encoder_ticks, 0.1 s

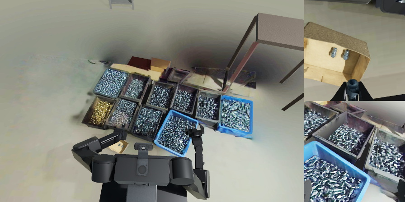R joints 9 28 -12 -104 -14 11 28, 423 -378 336, 93 -1 -36, 9 -96 27, 99. L joints 30 -41 -69 99 60 44 -64, 349 219 182, 8 -3 -100, -15 -99 2, 14. Camera -160 -41 1577, 55 1 -84, 4 -100 1
2146,2362,1915,866,1883,2177,2367,99,2393,1578,1267,3172,2731,2544,1322,14

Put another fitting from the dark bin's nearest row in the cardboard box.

2146,2362,1915,866,1883,2177,2367,99,2338,1507,1267,3144,2751,2414,1412,0
